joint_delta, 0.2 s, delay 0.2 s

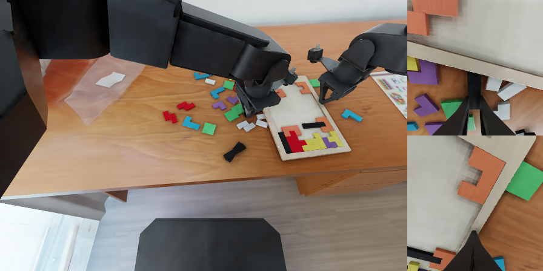R joints -80 54 102 -92 -85 -7 69, 557 -308 19, 2 1 -100, 54 -84 0, 0. L joints 84 1 -110 82 93 17 -68, 521 -98 12, 1 0 -100, -91 -41 -1, 13. Torso joints 140. Base. Camera 219 25 409, 50 0 -87, 0 -100 0

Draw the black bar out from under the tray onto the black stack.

R506494504507497502503500 L496488506528511543501487
